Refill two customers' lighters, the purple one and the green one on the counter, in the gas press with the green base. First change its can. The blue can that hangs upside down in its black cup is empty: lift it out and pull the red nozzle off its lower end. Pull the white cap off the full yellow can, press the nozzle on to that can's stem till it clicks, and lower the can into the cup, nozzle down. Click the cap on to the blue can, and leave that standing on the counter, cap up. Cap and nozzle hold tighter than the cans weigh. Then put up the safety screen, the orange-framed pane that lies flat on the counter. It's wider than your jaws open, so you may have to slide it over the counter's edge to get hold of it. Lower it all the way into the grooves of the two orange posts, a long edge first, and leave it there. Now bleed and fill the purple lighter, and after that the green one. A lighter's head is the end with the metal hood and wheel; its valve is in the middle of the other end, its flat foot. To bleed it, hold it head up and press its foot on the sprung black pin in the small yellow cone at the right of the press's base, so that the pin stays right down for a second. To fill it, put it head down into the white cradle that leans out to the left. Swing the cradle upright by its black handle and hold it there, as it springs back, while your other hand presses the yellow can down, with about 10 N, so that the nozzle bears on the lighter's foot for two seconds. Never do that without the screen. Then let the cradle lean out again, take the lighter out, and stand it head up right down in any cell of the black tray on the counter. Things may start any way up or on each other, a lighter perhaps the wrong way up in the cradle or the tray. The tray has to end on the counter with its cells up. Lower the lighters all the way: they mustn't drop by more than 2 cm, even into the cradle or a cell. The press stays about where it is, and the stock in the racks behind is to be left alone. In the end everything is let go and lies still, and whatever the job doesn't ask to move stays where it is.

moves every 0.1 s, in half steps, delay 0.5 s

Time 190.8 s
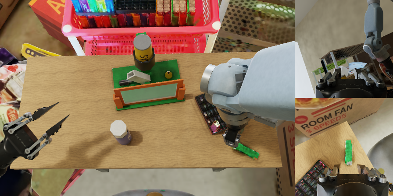C570 R553699289526595485451499413043e559545272 L450638298581479554558538428033e383656167

hold
hold
hold
hold
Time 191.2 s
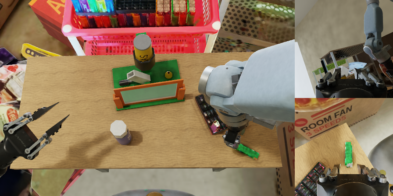C570 R553699289527595485450500414043e556545273 L450638298581479554558538428033e383656167

R506520498
R510534495
R511536489498502498500
R510530493
R506518498
R506514500e515512511
R504514500e517514511
R502514498
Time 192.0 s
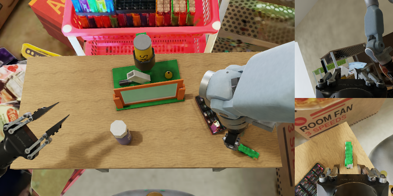C570 R554705288527595485450500414043e556548276 L450638298581479554558538428033e383656167

R502512500
R502512502
R504512502
R506512500
